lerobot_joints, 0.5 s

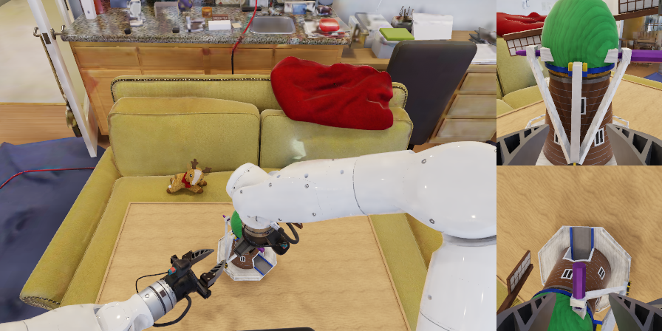R joints 46 -77 -46 -105 -25 -46 32, 449 -43 272, 30 -7 -95, -64 72 -25, 44. L joints 22 -27 32 -104 -63 -36 7, 459 69 178, 66 -73 -16, -74 -67 1, 43. Camera -36 18 979, 73 -5 -68, -5 -100 2
{"right_j1.pos": 46.0, "right_j2.pos": -77.2, "right_j3.pos": -45.8, "right_j4.pos": -104.5, "right_j5.pos": -25.4, "right_j6.pos": -45.6, "right_j7.pos": 31.7, "right_grip.pos": 50, "left_j1.pos": 22.0, "left_j2.pos": -26.7, "left_j3.pos": 31.7, "left_j4.pos": -104.3, "left_j5.pos": -62.7, "left_j6.pos": -36.3, "left_j7.pos": 7.2, "left_grip.pos": 50}

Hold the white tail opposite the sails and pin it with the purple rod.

{"right_j1.pos": 49.9, "right_j2.pos": -77.9, "right_j3.pos": -46.6, "right_j4.pos": -105.2, "right_j5.pos": -23.5, "right_j6.pos": -46.8, "right_j7.pos": 30.1, "right_grip.pos": 52, "left_j1.pos": 21.9, "left_j2.pos": -23.6, "left_j3.pos": 32.4, "left_j4.pos": -105.6, "left_j5.pos": -61.7, "left_j6.pos": -37.6, "left_j7.pos": 5.9, "left_grip.pos": 52}
